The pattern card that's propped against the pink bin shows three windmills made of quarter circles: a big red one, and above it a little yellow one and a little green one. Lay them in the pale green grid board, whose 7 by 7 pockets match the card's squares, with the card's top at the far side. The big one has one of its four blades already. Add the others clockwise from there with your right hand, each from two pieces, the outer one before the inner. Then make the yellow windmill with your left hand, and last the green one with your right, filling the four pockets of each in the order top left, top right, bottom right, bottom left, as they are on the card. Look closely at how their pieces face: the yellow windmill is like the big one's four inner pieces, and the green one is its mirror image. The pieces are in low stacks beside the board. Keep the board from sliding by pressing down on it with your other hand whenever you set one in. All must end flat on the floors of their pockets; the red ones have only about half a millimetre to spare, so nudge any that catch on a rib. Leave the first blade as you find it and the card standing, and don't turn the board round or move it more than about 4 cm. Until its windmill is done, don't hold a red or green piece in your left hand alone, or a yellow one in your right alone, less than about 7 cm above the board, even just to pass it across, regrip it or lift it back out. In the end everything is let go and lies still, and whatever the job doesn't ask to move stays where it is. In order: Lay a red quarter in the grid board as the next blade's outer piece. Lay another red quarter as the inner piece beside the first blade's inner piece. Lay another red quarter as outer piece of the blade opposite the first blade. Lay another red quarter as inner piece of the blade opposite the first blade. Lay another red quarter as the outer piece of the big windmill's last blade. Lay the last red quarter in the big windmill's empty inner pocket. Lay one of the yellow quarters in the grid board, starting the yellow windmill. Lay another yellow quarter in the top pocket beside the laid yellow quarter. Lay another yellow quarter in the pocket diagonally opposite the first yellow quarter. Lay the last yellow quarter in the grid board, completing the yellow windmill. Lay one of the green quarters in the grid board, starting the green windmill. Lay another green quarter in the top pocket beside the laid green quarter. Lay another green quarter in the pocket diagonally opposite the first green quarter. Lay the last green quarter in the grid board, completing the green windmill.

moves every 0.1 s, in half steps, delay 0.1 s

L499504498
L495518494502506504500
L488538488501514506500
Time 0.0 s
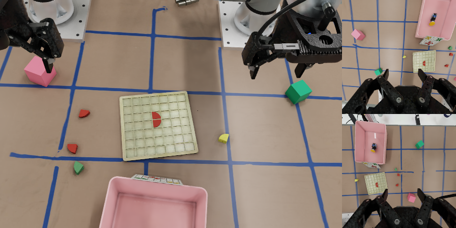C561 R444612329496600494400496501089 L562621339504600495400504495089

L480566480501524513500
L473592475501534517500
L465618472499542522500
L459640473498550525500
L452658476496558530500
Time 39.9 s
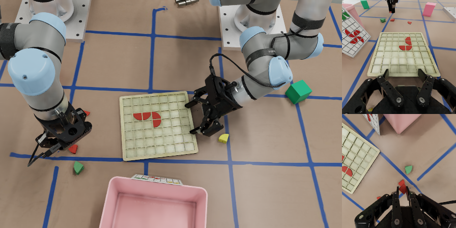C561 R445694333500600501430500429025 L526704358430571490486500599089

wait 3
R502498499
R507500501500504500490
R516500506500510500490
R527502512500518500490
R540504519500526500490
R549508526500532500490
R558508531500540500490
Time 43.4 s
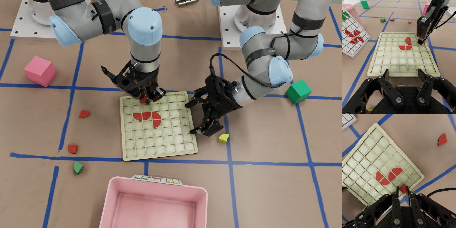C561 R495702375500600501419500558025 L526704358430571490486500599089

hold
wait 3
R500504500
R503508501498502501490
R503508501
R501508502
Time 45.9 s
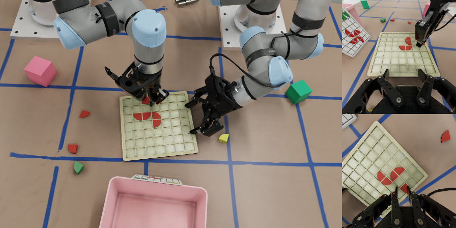C561 R497703374500600500420500560032 L526704358430571490486500599089

R500476500500500500508
R500464500499500498508
R502448499
R502438499
R500448500
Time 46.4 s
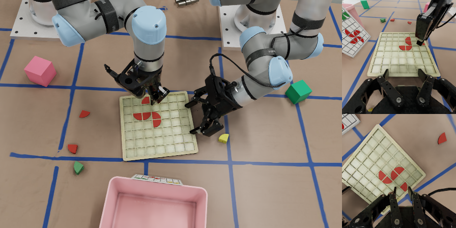C561 R497699374500600500420500560040 L526704358430571490486500599089

R500462500
R500476500
R500486500
R500492500
R499496498
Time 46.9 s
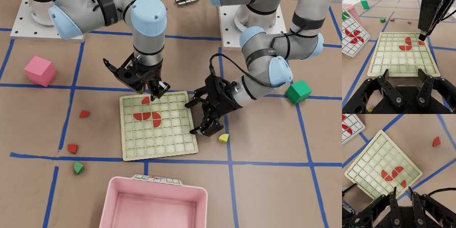C561 R497694374500600500420500560040 L526704358430571490486500599089

R499498498
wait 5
R498502495501496502500
R493504490501490502500
R485504482501484502500
R477506473503478501500
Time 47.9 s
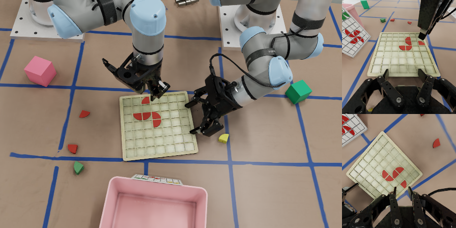C561 R497694373500600500418500558040 L526704358430571490486500599089

R471506465502472499500
R463508457502466499500
R458508451502460499500
R451510445500454500500
R447510441500448500500
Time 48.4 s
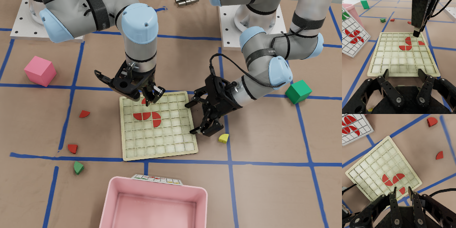C561 R491695367500600500410500543040 L526704358430571490486500599089

R441510437500444500500
R434512433500442500500
R429512431500438500500
R425512431500436500500
R420512431500436500500
